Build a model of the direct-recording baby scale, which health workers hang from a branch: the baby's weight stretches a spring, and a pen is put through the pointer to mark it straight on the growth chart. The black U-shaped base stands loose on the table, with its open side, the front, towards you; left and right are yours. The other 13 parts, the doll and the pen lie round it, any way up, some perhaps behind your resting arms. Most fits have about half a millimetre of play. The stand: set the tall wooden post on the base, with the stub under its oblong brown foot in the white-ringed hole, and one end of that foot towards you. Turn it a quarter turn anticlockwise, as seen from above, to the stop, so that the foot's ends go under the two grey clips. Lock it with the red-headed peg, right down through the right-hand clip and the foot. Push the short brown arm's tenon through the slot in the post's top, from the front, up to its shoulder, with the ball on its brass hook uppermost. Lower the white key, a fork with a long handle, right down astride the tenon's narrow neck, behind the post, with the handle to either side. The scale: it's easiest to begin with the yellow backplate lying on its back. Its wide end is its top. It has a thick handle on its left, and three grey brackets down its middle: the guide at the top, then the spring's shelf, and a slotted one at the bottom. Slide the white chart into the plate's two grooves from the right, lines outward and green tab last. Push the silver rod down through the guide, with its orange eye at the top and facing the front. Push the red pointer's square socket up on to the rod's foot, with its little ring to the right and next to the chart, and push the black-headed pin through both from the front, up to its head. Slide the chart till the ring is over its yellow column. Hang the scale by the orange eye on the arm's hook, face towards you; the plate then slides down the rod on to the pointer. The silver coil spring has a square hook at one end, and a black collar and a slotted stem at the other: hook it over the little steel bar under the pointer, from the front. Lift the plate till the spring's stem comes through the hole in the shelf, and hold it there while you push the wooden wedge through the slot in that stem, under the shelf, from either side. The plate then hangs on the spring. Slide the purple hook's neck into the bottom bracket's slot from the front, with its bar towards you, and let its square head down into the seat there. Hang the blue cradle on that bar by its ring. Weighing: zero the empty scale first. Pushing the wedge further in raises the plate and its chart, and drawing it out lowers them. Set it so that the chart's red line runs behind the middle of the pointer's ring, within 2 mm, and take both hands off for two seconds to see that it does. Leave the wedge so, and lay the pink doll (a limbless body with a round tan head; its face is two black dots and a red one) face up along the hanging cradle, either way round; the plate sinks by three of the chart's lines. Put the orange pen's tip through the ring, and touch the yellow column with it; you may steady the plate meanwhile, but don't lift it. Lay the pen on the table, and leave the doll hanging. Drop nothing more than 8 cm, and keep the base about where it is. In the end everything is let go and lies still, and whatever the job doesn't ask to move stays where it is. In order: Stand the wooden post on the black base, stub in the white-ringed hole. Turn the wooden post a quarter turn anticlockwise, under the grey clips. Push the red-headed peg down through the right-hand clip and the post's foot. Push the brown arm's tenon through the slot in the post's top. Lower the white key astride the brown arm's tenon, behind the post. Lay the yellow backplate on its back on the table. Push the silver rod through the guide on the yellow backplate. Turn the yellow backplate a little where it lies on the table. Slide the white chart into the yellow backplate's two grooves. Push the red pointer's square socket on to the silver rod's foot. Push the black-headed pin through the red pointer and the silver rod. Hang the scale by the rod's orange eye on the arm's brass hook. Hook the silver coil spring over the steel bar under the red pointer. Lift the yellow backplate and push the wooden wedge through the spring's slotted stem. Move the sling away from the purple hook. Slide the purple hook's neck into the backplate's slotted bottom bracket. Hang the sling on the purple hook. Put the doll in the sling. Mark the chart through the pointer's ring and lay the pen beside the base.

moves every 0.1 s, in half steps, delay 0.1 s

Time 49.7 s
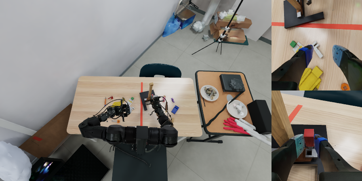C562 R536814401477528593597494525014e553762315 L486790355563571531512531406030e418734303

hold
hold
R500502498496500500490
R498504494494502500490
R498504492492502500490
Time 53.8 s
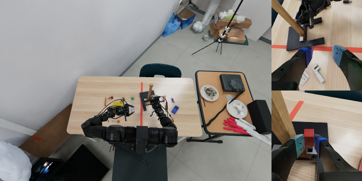C562 R535813399477534591597495526014e559763310 L495788355583549527512532406030e420739304

R498498500
R498498500
hold
hold
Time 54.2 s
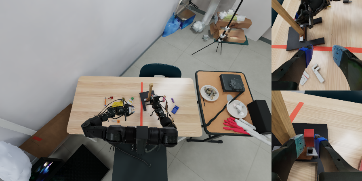C562 R535812399477533591597495526014e559763310 L495788355583549527512532406030e420739304

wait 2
R502502494496502502490
R504504490492506502490
R502504492494504502490
hold
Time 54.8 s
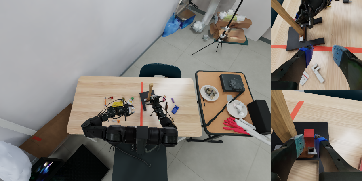C562 R535812398479536591597497524014e559763309 L496788355583549527512532406030e420739304

hold
hold
R502502496
R504506496
R504508496
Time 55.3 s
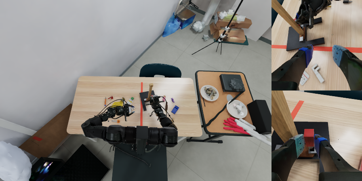C562 R535813398479536591597497524014e560763309 L496788355583549527512532406030e420739304

R502506498
R500506500
R502506500
R500510500
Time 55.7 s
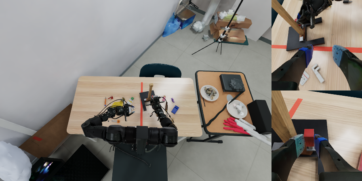C562 R536814397479536591597497523014e559763309 L496788355583549527512532406030e420739304

R500514500
R500516500
R502518498
R502518498
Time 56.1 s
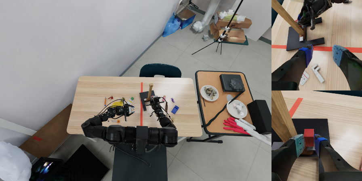C562 R536816397479535591597498523014e557763310 L496788355583549527512532406030e420739304

R502518498
R502518498
R502516498
R502512498
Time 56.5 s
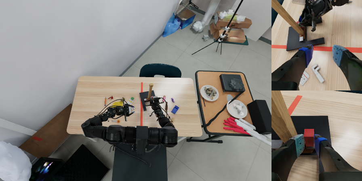C562 R536818398479535591597499523014e555763312 L496788355583549527512532406030e420739304

R502508498
R502506498
R502506498
R502506498
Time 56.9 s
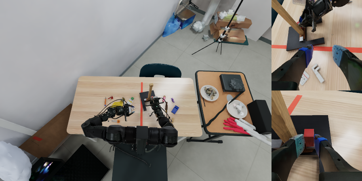C562 R536818398479535591597498523014e554763312 L496788355583549527512532406030e420739304

R502506498
R500500500500500500490
hold
hold
hold
R500500500500500500514
R500500500500500500505
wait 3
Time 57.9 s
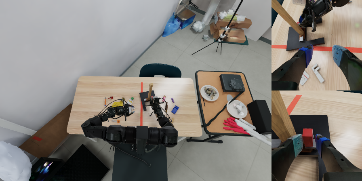C562 R536818398480535591597498522019e556763311 L496788355583549527512532406030e420739304

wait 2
R509492474
R520482447498502500500
R527480431498504500500
R540482446496512502533
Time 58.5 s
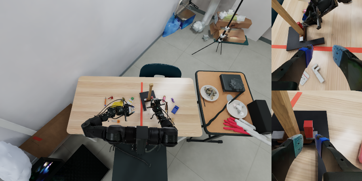C562 R539816389480537591597497522019e562764303 L495788355583549527512532406030e420739304

R554490460494518502533
R564496463494522500519
R541500476496514498500
R539500476494512498500
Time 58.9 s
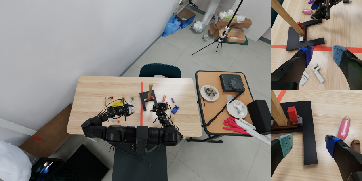C562 R549816381491541591599498511051e569763293 L495788355583549527512532406030e420739304

R555498472494518500500
R570502463492522498500
R545504476494514498500
R535498482496512500500
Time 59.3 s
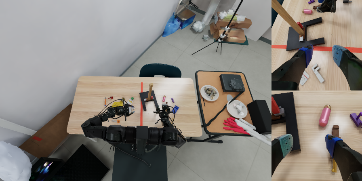C562 R559816375502546589600498499051e573762288 L495788355583549527512532406030e420739304

R541498480496514500500
R545502476494514498500
R537500480494512500500
R527498485498510500500
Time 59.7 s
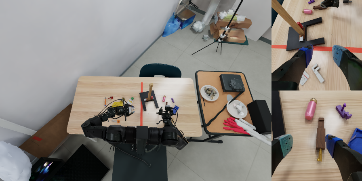C562 R565817372508549587600498492051e574761285 L495788355583549527512532406030e420739304

R524498489498508500500e499500484
R516500491
R510502502
R500508504
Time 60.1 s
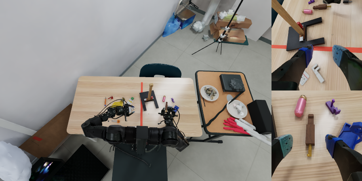C562 R569818370511550586599498488051e574760284 L495788355583549527512532406030e420739304

R504512506
R502510510
R502510508
R500504506
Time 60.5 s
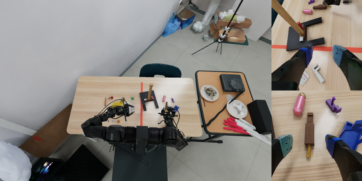C562 R570819371512550586599498488051e573761285 L495788355583549527512532406030e420739304

hold
hold
hold
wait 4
R498512506500500500482
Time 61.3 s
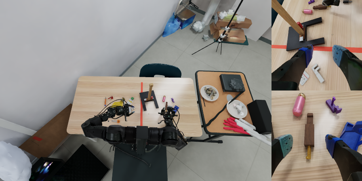C562 R570820372512550586599498488047e572762286 L495788355583549527512532406030e420739304

R497524514502498500482
R497528514500498502491
R503526512
R502520510
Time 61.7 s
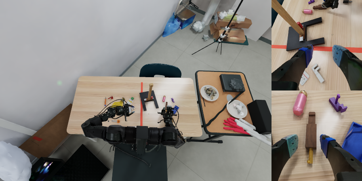C562 R569824374511549586599499489034e570763289 L495788355583549527512532406030e420739304

R500512504
R500510502
R502512506
R502514508
